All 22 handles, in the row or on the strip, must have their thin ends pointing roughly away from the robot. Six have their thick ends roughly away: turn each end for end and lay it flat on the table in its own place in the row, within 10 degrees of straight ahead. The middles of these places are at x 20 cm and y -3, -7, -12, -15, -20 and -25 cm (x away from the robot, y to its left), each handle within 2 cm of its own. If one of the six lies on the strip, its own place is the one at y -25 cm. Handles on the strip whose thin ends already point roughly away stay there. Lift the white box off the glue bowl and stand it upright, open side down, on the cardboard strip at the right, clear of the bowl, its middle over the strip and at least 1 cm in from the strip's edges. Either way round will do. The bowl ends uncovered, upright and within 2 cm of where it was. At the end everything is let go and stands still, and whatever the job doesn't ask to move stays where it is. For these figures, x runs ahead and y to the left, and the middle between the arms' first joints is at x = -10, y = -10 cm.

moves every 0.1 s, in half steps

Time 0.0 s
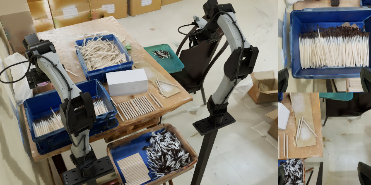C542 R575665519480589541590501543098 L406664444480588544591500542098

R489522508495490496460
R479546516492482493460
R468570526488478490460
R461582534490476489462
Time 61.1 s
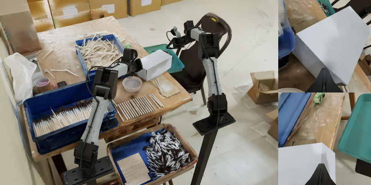C542 R547717598426559532562541567000 L501721553538553576588454488000

R530484505501508497500 L471468513507492501500
R530480505504508498500 L469468514507492501500
R529476507504508498500 L469466514507492501500
R529476507504508498500 L469466514507492501500
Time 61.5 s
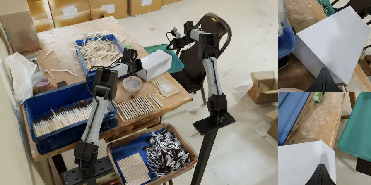C542 R547718598426560532562541566000 L501721553538553576588454488000

R529474507505508497500 L469466514507492501500
R529474507505506497500 L471466513507492501500
R530474509505508497500 L469466514507492501500
R530472509504508498500 L473468512507494501500
R530472509504508498500 L476468510507494501500
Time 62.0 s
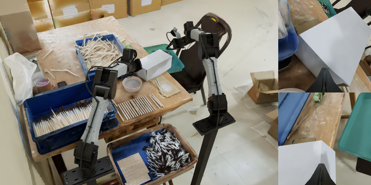C542 R547718598426560532562541566000 L500721553538553576588454488000

R530474509504508498500 L479466511507494501500
R530472509505508497500 L479468511507494501500
R530472509505508497500 L479466511507494501500
R530472509505508497500 L481468510507494501500
R530472509505508497500 L479466511507494501500
R530472509505508497500 L479466511507494501500
R527474508504506498500 L481468510506494499500
R522480507504506498500 L481466510506494499500
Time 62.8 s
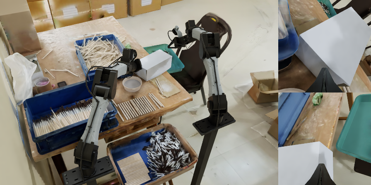C542 R549715599427559534563540566000 L500721553538553576588454488000

R511492503 L481466510507494501500
L479468511507494501500
L479468511507494501500
L481466510506494499500
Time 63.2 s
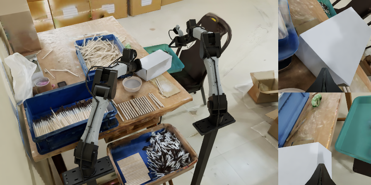C542 R550715599427559535564540566000 L500721553538553576588454488000

L481468510506494499500
R490502473496502488514 L471444497503496505500
R480500449492504481509 L464422483498496510500
R472496429493504479506 L456400469498498513500
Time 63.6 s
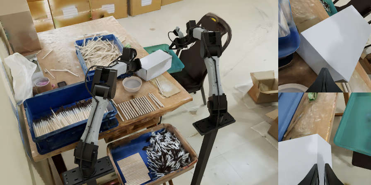C542 R551716594432565534568539562010 L499718551537556574589456489000

R457490423496502480500 L450384461499498514500
R456494421496502480500 L447388456499498514500
R472502451499504485500 L455426467498498513500
R478508455497506486500 L452448460493498513500
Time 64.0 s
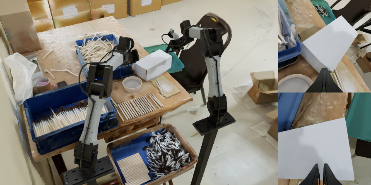C542 R544714581438572532571534562008 L495701546536556574590459487000

R478512450496508484500 L448462453490498515500
R472514434492508481500 L440456441486496516500
R471504450495504487500 L447450456493496513500
R469500451498504488500 L444442453497496511500
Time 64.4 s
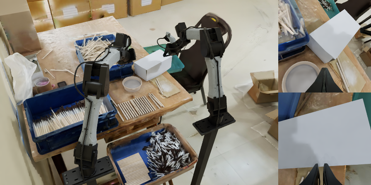C542 R539714571444577530574531560008 L490696538534563570592463489000

R476506445494506485500 L439452444495498512500
R472516426491508482500 L431460434491498514500
R476510445493506486500 L443466451493498513500
R474512442493506486500 L442468449496498514500
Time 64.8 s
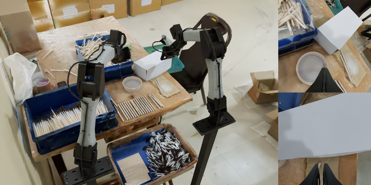C542 R534714561450581529577527558008 L483690530530567568594467490000

R477516440489508483500 L440476441494498514500
R476524424487510480500 L428484427490498515500
R477520440489508483500 L438478447495498512500
R478522437487508484500 L438478447497498511500
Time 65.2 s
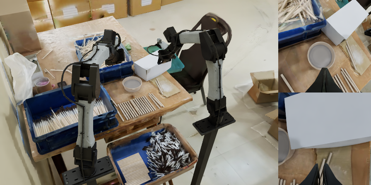C542 R529715550456586527580524555008 L475688521527571565595471492000

R483526437487510484500 L440484441495500512500
R480532423485512481500 L433490429491500514500
R484526436487508484500 L444488446494500510500
R483524437487510484500 L444484446494500510500
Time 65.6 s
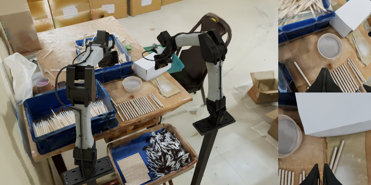C542 R525718540462590523582521552008 L467687512523574563597476493000

R484528436486512482500 L443488440494500510500
R482534423484512479500 L436492425490500512500
R484530436486508482500 L448492439491500509500
R486530435486510482500 L449488441494500510500
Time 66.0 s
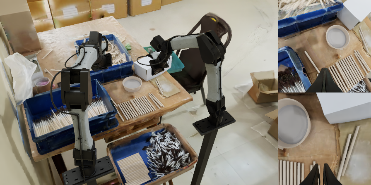C542 R520720529468593519585519549008 L459686503520577560598479494000

R490530433485512481500 L447492438492502511500
R486534422484514479500 L438498424488502511500
R488530434488510481500 L448494439491500509500
R491534437485510481500 L449492438491500509500
